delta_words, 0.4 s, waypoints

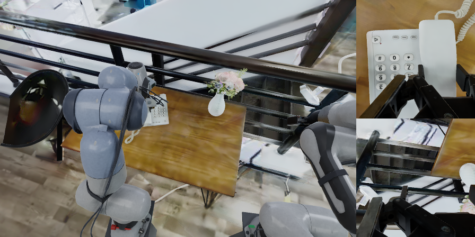R 483 665 432, 4 88 47, -99 -1 10, 88. L -189 963 720, 1 100 -1, -99 1 -12, 48. Camera 1064, 0 82 57, 100 0 0

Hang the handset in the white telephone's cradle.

R right 0 L down 6 away 5 tipaway 0 close 40
